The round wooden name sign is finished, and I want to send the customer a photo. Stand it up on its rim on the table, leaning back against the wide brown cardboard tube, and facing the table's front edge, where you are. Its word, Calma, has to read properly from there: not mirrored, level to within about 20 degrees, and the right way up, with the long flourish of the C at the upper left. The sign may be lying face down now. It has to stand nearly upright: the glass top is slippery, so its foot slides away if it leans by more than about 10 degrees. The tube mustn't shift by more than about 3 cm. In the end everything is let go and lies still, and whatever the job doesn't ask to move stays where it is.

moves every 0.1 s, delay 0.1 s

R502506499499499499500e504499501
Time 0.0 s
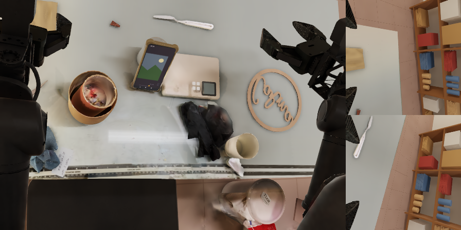C569 R623670345473556578594499534094e621633213 L483675335506560580600501492095e481634201

R508521496496495497500e516497504
R518540491491491495500e531492508
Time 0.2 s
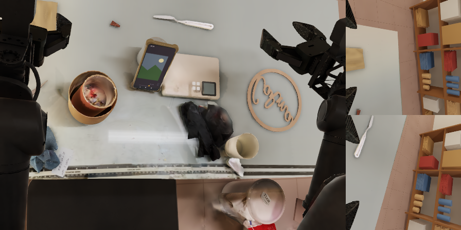C569 R624673344471558576593498536094e624632214 L483675335506560580600501492095e481634201

R535554484487489493500e543487512
R553558477484489491500e550481514
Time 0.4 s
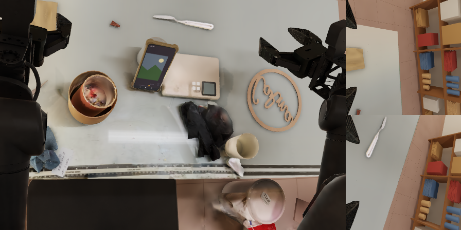C569 R629683341467565568590499544094e632630215 L483675335506560580600501492095e481634201

R570555470483491490500e552476515
R581544467484493490500e549472515
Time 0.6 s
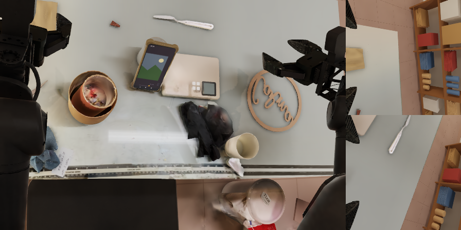C569 R638692336467573560587499549094e639627217 L483675335506560580600501492095e481634201

R583531466485495491500e542472514
R573518471488497492500e533475512
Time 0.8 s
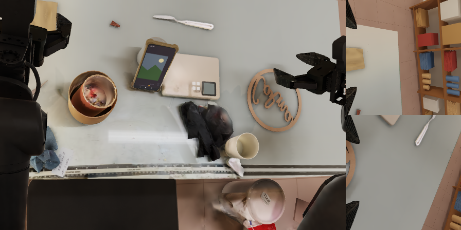C569 R653701328468581550584500553094e648622219 L483675335506560580600501492095e481634201

R548507482493499495500e520483507
R520502493497500498500e508493503
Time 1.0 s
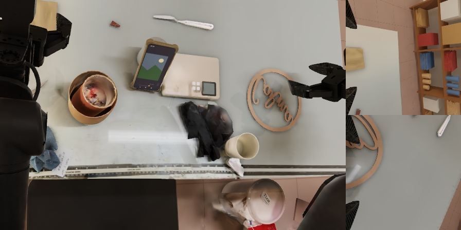C569 R666704323471585543584500555094e654617221 L483675335506560580600501492095e481634201

R504500499
hold
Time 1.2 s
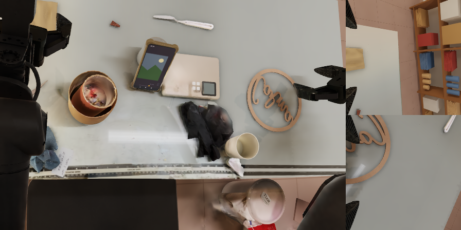C569 R669704322472586542584500555094e655616222 L483675335506560580600501492095e481634201

hold
hold
R508504495500500500460
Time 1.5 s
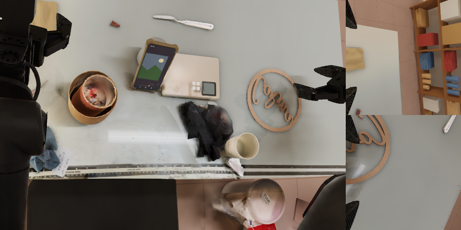C569 R669704322472586542584500555094e655616222 L483675335506560580600501492095e481634201

R517507491500500500460
R523510488500501500460
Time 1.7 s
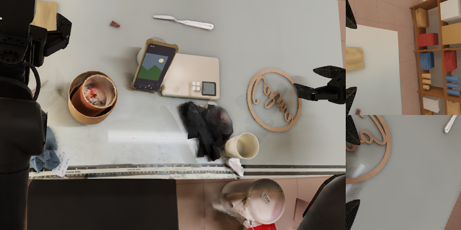C569 R671705321472586542583500555084e656616222 L483675335506560580600501492095e481634201

R522511489500501499460
R514508493499501500471
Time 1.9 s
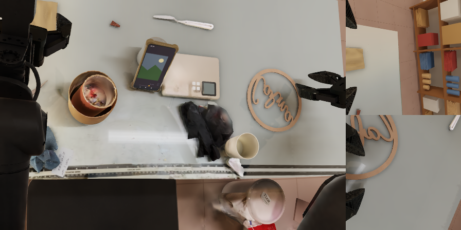C569 R675707319472586542584500555055e656615222 L483675335506560580600501492095e481634201

R507510498499501500481
R503511502500500500491
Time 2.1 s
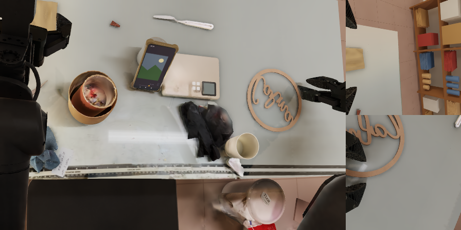C569 R678709317472587542584501554034e656615223 L483675335506560580600501492095e481634201

R502512501
R501510501
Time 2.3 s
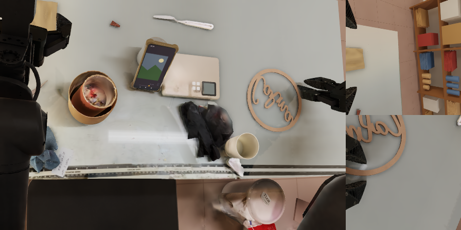C569 R678711317472587542584501554032e656615225 L483675335506560580600501492095e481634201

R499508502
R498508502
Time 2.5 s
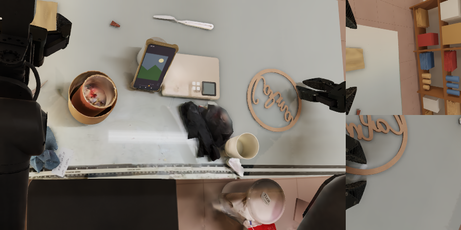C569 R678712317472587542584501554032e656615226 L483675335506560580600501492095e481634201

R498508502
R499506501
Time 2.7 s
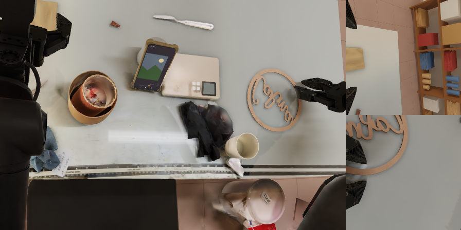C569 R678714318472587542584501554032e655616227 L483675335506560580600501492095e481634201

R499504501
R499504502
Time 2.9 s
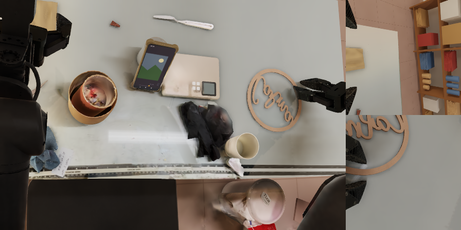C569 R678715318472587542584501554032e655616228 L483675335506560580600501492095e481634201

R498503501500500500489
R499502501501500500489
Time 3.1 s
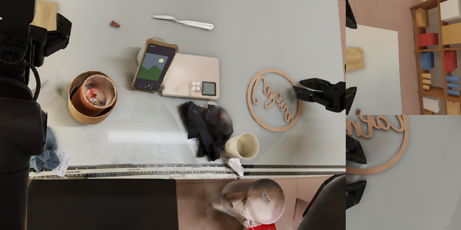C569 R678716318472587542584501554030e654616229 L483675335506560580600501492095e481634201

R499501500501500499470
R499502499500500500475
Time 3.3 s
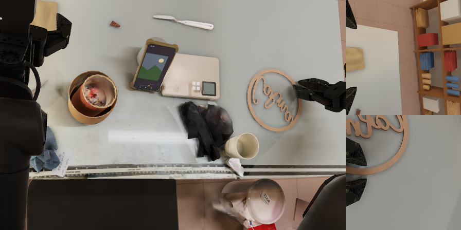C569 R678716319472586542584500554020e654616229 L483675335506560580600501492095e481634201

R500502499499500500484
R500502498499500500489
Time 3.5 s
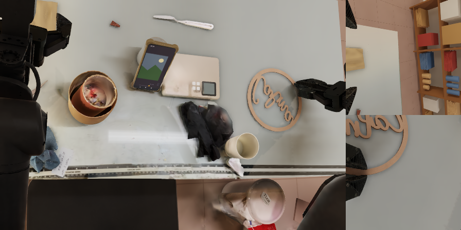C569 R678715319472586543584500554011e654616229 L483675335506560580600501492095e481634201

R500502498500500499489
R500502498500500500489
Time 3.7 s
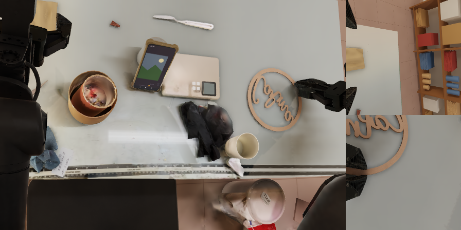C569 R678715319473586543584500554011e654616229 L483675335506560580600501492095e481634201

R500501498
R500501499
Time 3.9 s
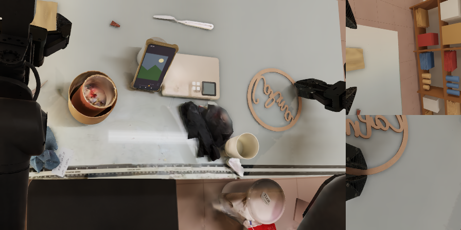C569 R678715319473586543584500555011e654616229 L483675335506560580600501492095e481634201

hold
hold
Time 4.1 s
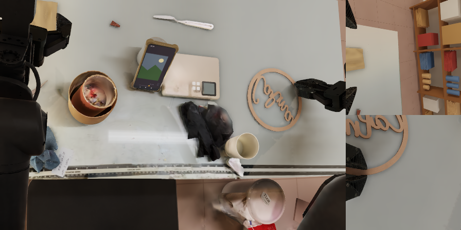C569 R678715319472586543584500554011e654616229 L483675335506560580600501492095e481634201

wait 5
R493497498496499502490 L507498495503502503487
R486494498493498504490 L514496491505504507487
R479488500492496506490 L524496482507506509476
